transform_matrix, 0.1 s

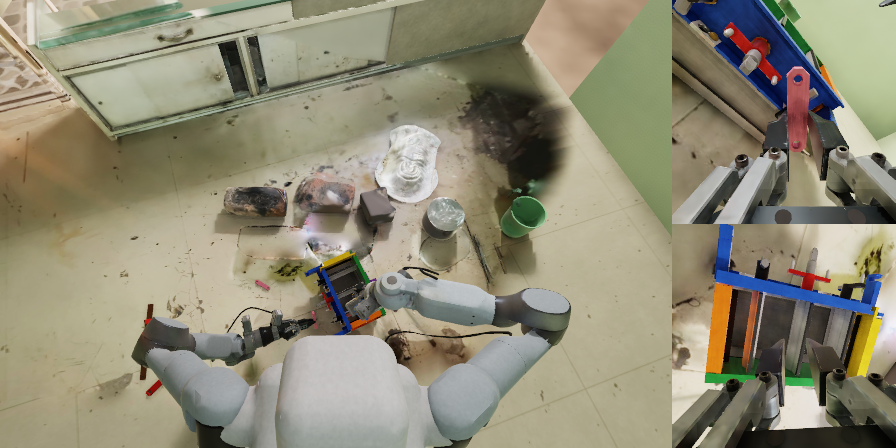R 323 -72 268, 15 26 -95, 74 61 29, 19. L 269 79 133, 32 -93 -16, -57 -32 76, 16. Camera 46 15 1509, 41 -2 -91, 0 -100 2
right matrix: -0.657 0.738 0.155 0.323 0.748 0.610 0.263 -0.072 0.100 0.288 -0.952 0.268; gripper: 0.019
left matrix: 0.756 -0.572 0.319 0.269 0.152 -0.320 -0.935 0.079 0.637 0.755 -0.155 0.133; gripper: 0.016

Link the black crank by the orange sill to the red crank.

right matrix: -0.657 0.738 0.156 0.324 0.748 0.610 0.262 -0.072 0.098 0.289 -0.952 0.269; gripper: 0.020
left matrix: 0.747 -0.548 0.375 0.273 0.270 -0.265 -0.926 0.058 0.607 0.793 -0.050 0.130; gripper: 0.001
